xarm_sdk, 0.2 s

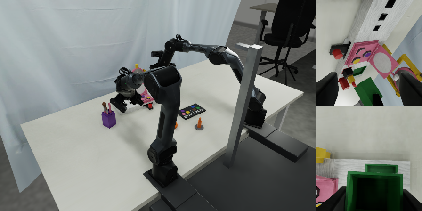R 517 -75 140, 39 9 -92, -8 -99 -13, 48. L 367 199 167, 62 -44 -66, 79 35 50, 60. Camera -481 634 722, 69 -48 -54, -58 -82 0
right.set_servo_cartesian([516.8, -75.3, 139.9, -171.7, -22.3, -7.7])
right.set_gripper_position(407)
left.set_servo_cartesian([367.1, 199.2, 166.7, 142.5, 34.1, 90.9])
left.set_gripper_position(515)

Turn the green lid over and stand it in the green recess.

right.set_servo_cartesian([523.8, -81.3, 111.1, -172.8, -23.1, -6.6])
right.set_gripper_position(304)
left.set_servo_cartesian([367.1, 199.3, 166.9, 142.6, 34.1, 91.0])
left.set_gripper_position(520)
